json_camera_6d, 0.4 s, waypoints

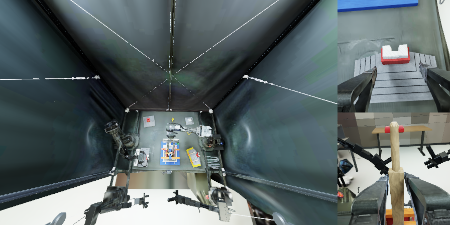R 19 346 845, -1 89 -46, -100 -1 0, 21. L -262 477 1020, 59 38 71, -5 90 -43, 64. Camera 1234, 1 -43 -90
{"right": {"position": [0.019, 0.346, 0.845], "rotation": [0.007, -0.455, -0.890, -1.000, -0.013, -0.001], "gripper": 0.021}, "left": {"position": [-0.262, 0.477, 1.020], "rotation": [0.806, -0.220, -0.550, -0.051, 0.899, -0.435], "gripper": 0.064}}

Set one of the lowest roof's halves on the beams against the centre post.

{"right": {"position": [0.019, 0.346, 0.845], "rotation": [0.007, -0.455, -0.890, -1.000, -0.013, -0.001], "gripper": 0.007}, "left": {"position": [-0.241, 0.491, 1.054], "rotation": [0.808, -0.211, -0.549, -0.051, 0.905, -0.422], "gripper": 0.064}}
